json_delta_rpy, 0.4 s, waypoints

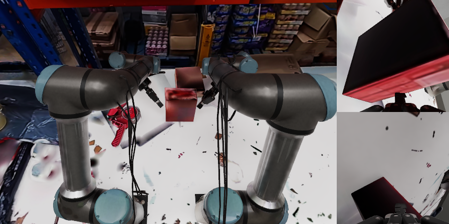R 477 -163 96, -46 66 -59, -77 3 63, 0. L 487 34 98, -65 -61 -45, -58 2 81, 0. Camera -103 -7 950, 54 0 -84, -2 -100 -1

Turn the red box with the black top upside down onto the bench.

{"right": {"position": {"x": -2.0, "y": -0.3, "z": 2.1}, "rotation": {"roll": -1.7, "pitch": -32.3, "yaw": 0.7}}, "left": {"position": {"x": -1.8, "y": -0.3, "z": 2.1}, "rotation": {"roll": -1.7, "pitch": -30.1, "yaw": 0.5}}}
